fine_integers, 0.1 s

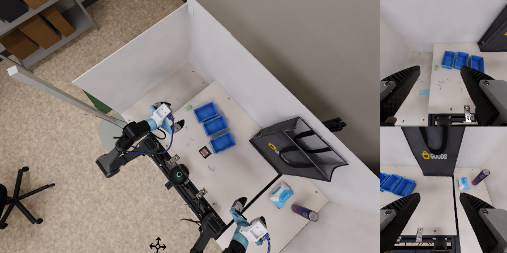R 206 -283 465, 76 0 -65, 2 -100 2, 93. L 219 286 471, 77 -1 -64, -2 -100 -1, 93. Camera 130 71 1247, 13 15 -98, 77 -64 1
20636,-28316,46517,28425,386,13187,9340,21889,28608,47062,-28419,296,-13347,9340

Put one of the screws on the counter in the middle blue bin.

20636,-28316,46517,28425,386,13187,9340,21759,28156,46210,-28671,172,-13309,5358
